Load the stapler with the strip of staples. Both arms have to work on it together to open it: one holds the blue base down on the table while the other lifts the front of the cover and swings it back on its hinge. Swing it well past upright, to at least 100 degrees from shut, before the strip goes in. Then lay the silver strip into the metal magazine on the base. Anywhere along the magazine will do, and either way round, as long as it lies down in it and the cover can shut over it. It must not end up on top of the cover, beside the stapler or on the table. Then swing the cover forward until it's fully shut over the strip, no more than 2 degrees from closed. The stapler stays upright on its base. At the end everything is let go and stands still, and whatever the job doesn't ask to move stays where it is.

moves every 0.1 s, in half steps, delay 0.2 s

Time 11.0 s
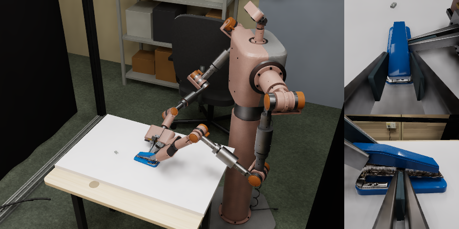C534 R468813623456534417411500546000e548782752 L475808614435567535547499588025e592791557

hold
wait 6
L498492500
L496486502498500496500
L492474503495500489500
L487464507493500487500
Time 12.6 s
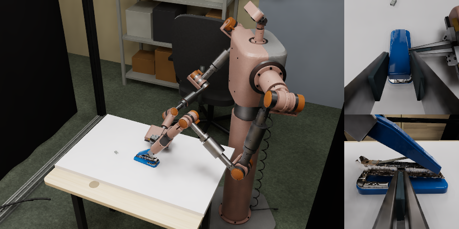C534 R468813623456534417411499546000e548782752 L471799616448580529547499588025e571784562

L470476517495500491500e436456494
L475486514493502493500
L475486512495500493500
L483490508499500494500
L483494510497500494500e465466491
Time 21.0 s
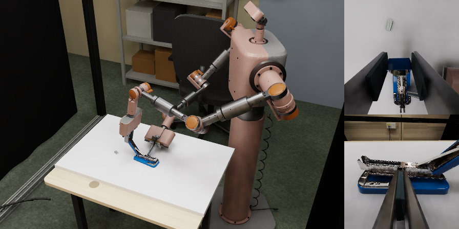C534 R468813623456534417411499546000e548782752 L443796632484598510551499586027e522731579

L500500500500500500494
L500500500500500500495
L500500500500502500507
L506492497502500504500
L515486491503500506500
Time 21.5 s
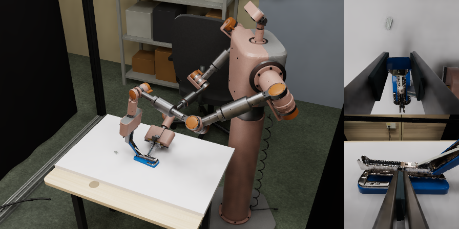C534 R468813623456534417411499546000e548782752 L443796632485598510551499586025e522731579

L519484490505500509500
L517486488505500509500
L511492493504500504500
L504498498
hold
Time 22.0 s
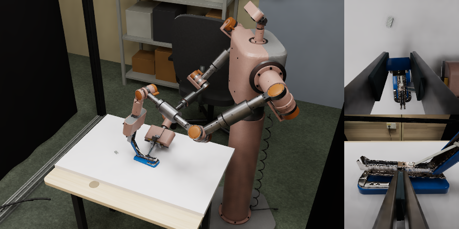C534 R468813622456534417411499546000e548782752 L446793630479597513551500586025e524737570

hold
hold
L500498502500500500516
L500498500500500500516
hold
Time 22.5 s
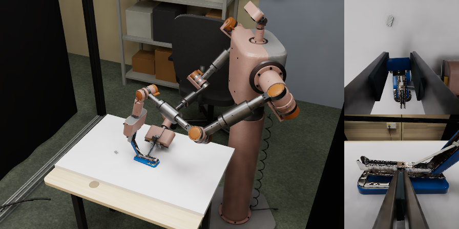C534 R468813622456534417411499546000e548782752 L447793629479597513551499586031e525738569

hold
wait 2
L487502505500500502500
L477502508502500504500
L473502509
L473502509502498502500
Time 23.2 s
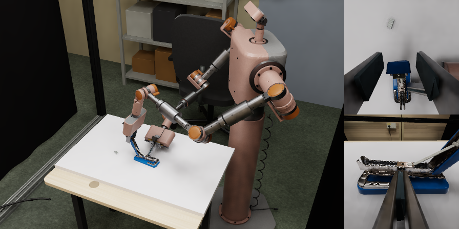C534 R468813622456534417411499546000e548782752 L445793630478597514550499586041e524737570

L473502509
L473502509502498504500
L483500506
L485504505
L477510506502500502500
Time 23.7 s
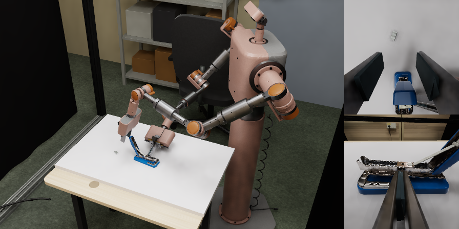C534 R468813622456534417411499546000e548782752 L438793632475596515549500587041e523734575

L475512508
L477512508502498502500
L475512510502496504500
L475514508
L485508505
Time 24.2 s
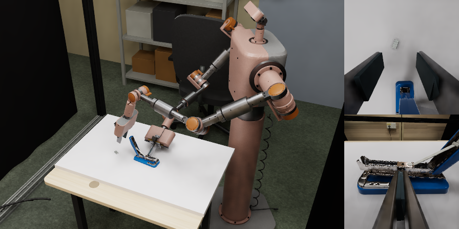C534 R468813622456534417411499546000e548782752 L433796634473595516549499587041e522732578

L490512503502498502500
L488520503
L484522502502500504500
L486524503
L488522503502498502500
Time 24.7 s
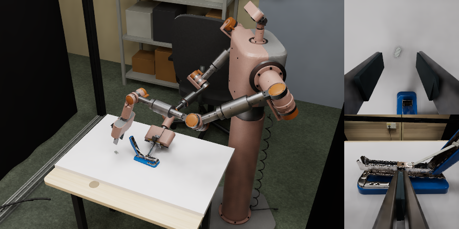C534 R468813622456534417411499546000e548782752 L428799635470594516547500588041e522730583

L490520503
L490516503502498502500
L494516501
L496516500
L496514500502500502500
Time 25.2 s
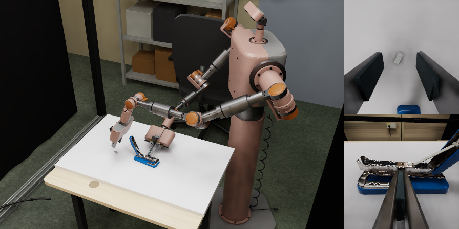C534 R468813622456534417411499546000e548782752 L425805636468593517546499589041e523730586

L498514500e501506494
L500514502
L498512498
L498510500500498502500
L498508500
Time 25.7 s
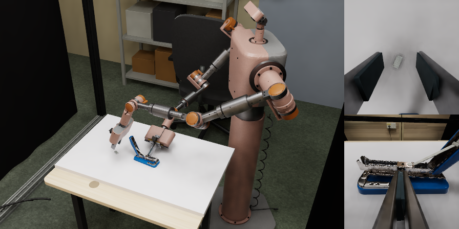C534 R468813622456534417411499546000e548782752 L424808637467592519547499588041e523731586

L498508500
L498508500
L500508500
L500506500
L498504500
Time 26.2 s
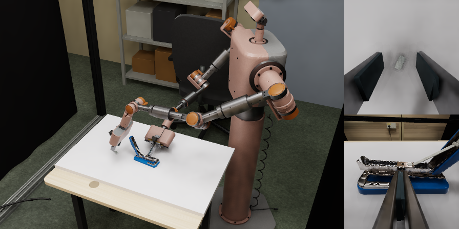C534 R468813622456534417411499546000e548782752 L424810636466592518545500589041e523731587

L498504500502500502500
L500506500e501506494
L500506500
L498504500
L498504500
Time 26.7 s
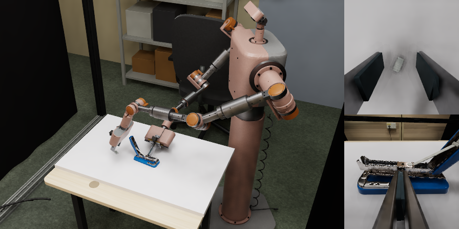C534 R468813622456534417411499546000e548782752 L424811636465592519546500589041e523732586

L498506498
L500504502
L500504502
L498504500
L500504500
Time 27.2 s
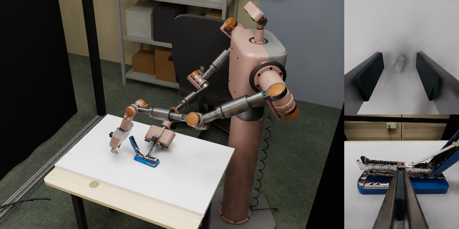C534 R468813622456534417411499546000e548782752 L424813636465592518545500589041e523732587

Le502508496
hold
hold
hold
hold
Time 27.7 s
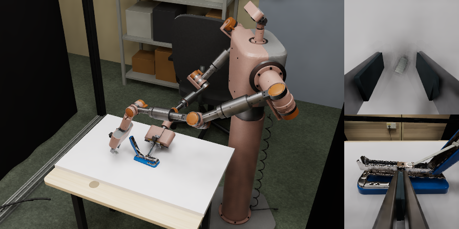C534 R468813622456534417411499546000e548782752 L423813635465592518545500589041e523732588

L500502500500500500495
L500504500500500502495
L500504502500502500494
L500506502502502500494
L500506500
L500504502500502500500
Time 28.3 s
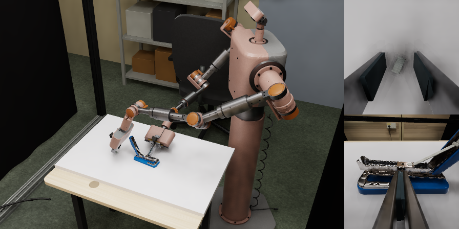C534 R468813622456534417411499546000e548782752 L423815636465592519547500589034e524732588

L500504500
L500506498500502500500
L500504502
hold
L500504500
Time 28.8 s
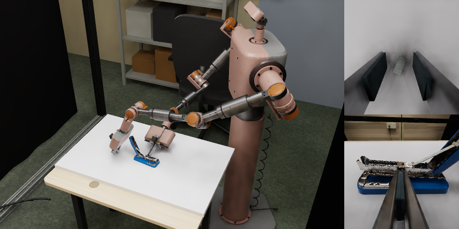C534 R468813622456534417411499546000e548782752 L423816636465592519548499588033e524732588

L500506500
L500506500
L500504500
L500504500
L500506500
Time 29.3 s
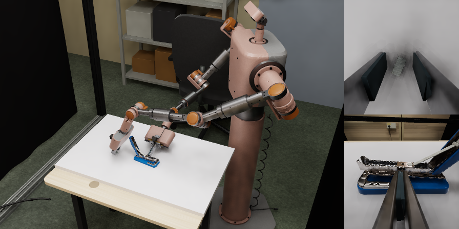C534 R468813622456534417411499546000e548782752 L423817636465592520548499588033e524732589

L500506500
L500504500
L500504500
L500506500
hold
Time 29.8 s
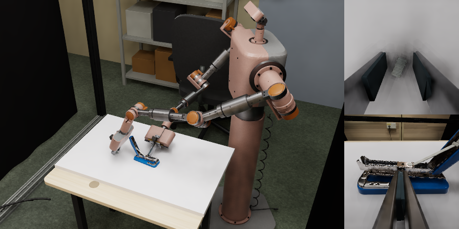C534 R468813622456534417411499546000e548782752 L423818636465592520548499588032e524732590

hold
hold
hold
hold
L500498500500502500491
L500496500500502500491
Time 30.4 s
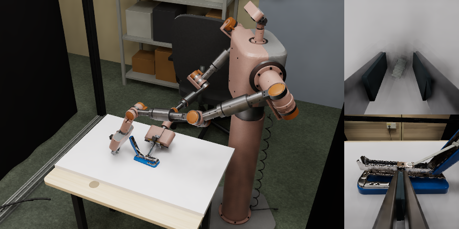C534 R468813622456534417411499546000e548782752 L423818636465591520548500588032e524731590

L500498500500500500482
L500500500500500500484
hold
hold
hold
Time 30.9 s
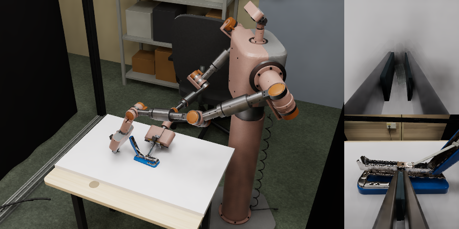C534 R468813622456534417411499546000e548782752 L423818636465591520549500587012e524732589

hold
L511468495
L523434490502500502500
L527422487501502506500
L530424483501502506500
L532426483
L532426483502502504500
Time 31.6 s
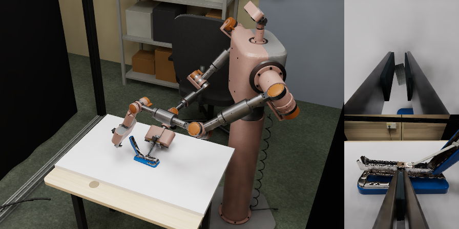C534 R468813622456534417411499546000e548782752 L428805635463591521548499588011e525738576

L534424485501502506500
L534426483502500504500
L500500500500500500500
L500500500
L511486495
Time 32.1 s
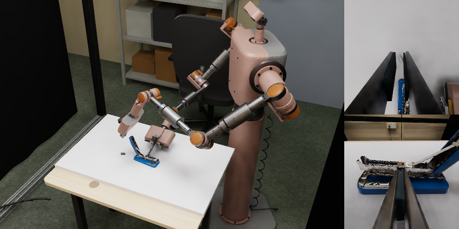C534 R468813622456534417411499546000e548782752 L436787631461589522548500587009e526740563

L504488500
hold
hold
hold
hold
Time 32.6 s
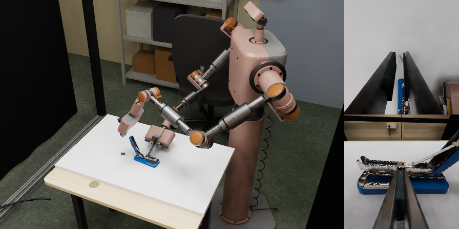C534 R468813622456534417411499546000e548782752 L436787631461589522549499587009e526739563

L500498500502500500540
L500500500502500500540
L500500500500500500523
hold
hold
hold
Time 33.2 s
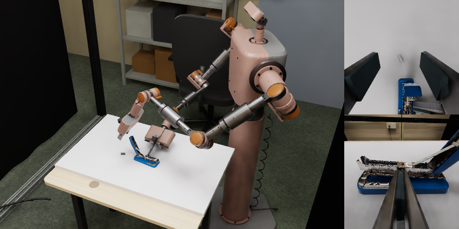C534 R468813622456534417411499546000e548782752 L436787631461589522549499587051e526739563

hold
L510506501496500496500
L522512502493500489500
L526512502493500487500
L522510504493500489500
L522512498493500487495
L523514494493500487495
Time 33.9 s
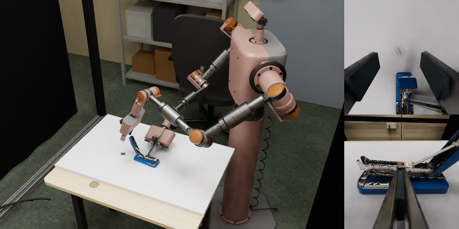C534 R468813622456534417411499546000e548782752 L440789631467592519549499587052e526739565

L523514492493500487494e500502520
L521514494493502487494e500502520
L510506499497500494494
L502500500500500498494
L500500500500500500494
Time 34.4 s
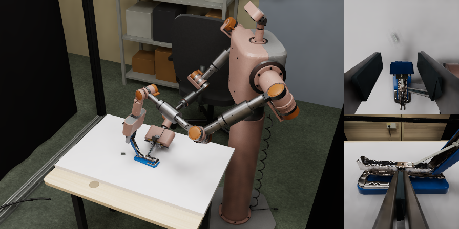C534 R468813622456534417411499546000e548782752 L446793629478597513549499587042e525737569

L500500500500500500494
L502500500500500500494
L500500500500500500494
L500500500500500500494
L500500500500500500494
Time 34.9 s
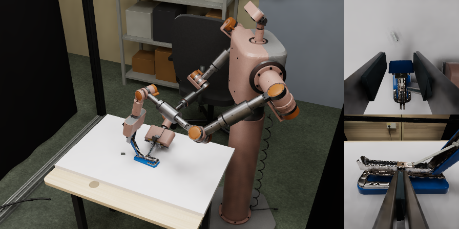C534 R468813622456534417411499546000e548782752 L446793629479597513548499587032e525737569

L500500500500500500494
L500500500500500500494
L500500500500500500494
L500500500500500500495
L500500500500500500495
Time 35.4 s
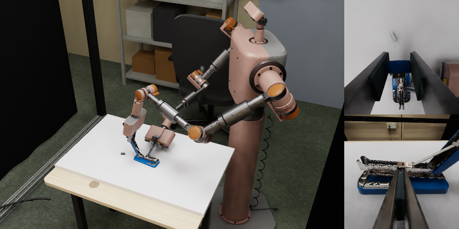C534 R468813622456534417411499546000e548782752 L446793630479597513549499587025e525737569

L507496495502500504507
L513492491503500506500
L519490488505500509500
L523492486505500509500
L525492486505500509500
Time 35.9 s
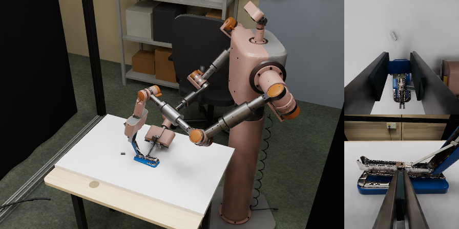C534 R468813622456534417411499546000e548782752 L447792629476596514549499587025e526739567

L521494490503500506500
L521496488505500507500e524534478
L523496486505500509500e530542477
L523498486505500509500
L523500488505500509500
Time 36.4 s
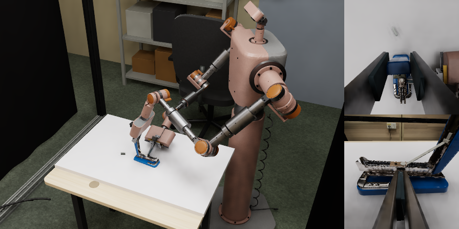C534 R469813622457534417411499546000e548782752 L453790625468593518549500587025e532748557

L525502486505500509500
L526504484505500509500
L523504486505498509500
L519504490503498506500e529532487
L517506492504500504500e527528495
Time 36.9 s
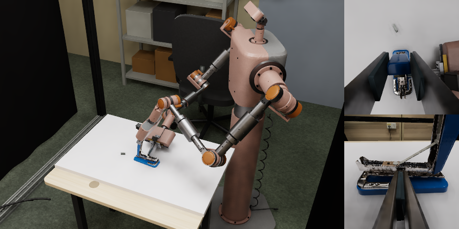C534 R469813622457534417411499546000e548782752 L459790622460589523549500587025e539756550

L509504495504500502518
L502502498502500500518
hold
hold
hold
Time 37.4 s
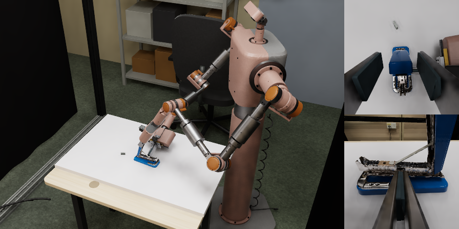C534 R469813622457534417411499546000e548782752 L462791620458587524549499587043e543760548

hold
L489468505498496498500
L477436508498492498500
L458428518500492500500
L446438521500492498500
L467466513
L489488505
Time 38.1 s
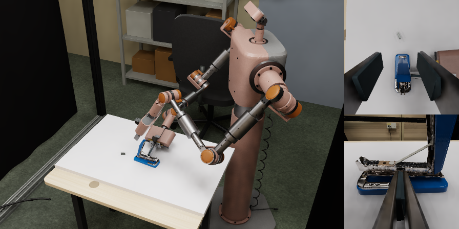C534 R469813622457534417411499546000e548782752 L455780622458588521544499590043e537754552

hold
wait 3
L498506504e500500502
L485522513500494498500e495498514
L470542521501488494500e490492525
L461560526501486492500e484488537
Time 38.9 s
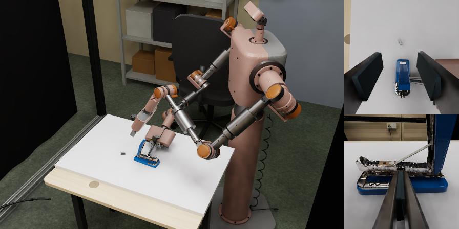C534 R469813622457534417411499546000e548782752 L452778624458588521542499591043e533750556

L453574528499482492500e484486545
L451582525499480492500e481482550
L454582520497480494500e483480553
L457578512494480495500e485478553
L463570505494482495500e487478551
